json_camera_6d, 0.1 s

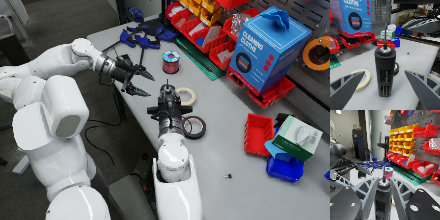R 12 -66 780, -3 -71 71, 100 -2 2, 19. L -59 -93 876, 90 41 12, -28 77 -58, 73. Camera 830, 0 -60 -80
{"right": {"position": [0.012, -0.066, 0.780], "rotation": [-0.005, -0.706, -0.709, 1.000, -0.023, 0.015], "gripper": 0.019}, "left": {"position": [-0.059, -0.093, 0.876], "rotation": [0.326, -0.488, -0.810, -0.278, 0.769, -0.575], "gripper": 0.073}}

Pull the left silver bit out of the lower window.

{"done": true}
